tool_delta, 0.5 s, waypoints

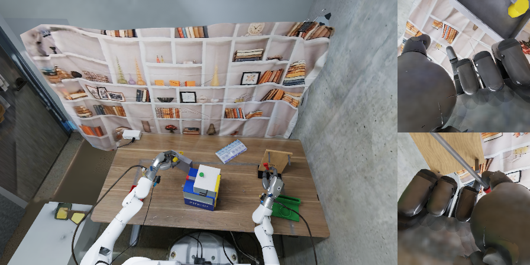R 401 1096 634, -9 16 98, -88 46 -15, 2, tips -46 -151 231, -46 -160 230, -21 -135 138, -1 -137 134, 13 -143 127. L -135 1021 656, 89 40 23, -31 15 94, 31, tips -64 145 218, -64 185 218, -33 154 123, -15 157 118, 1 164 112. Camera 1343, -1 77 64, 100 1 0

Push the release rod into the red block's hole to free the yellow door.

R374611500490508440498t500500500i500500500 L420414572503504509506t499499500i499502501
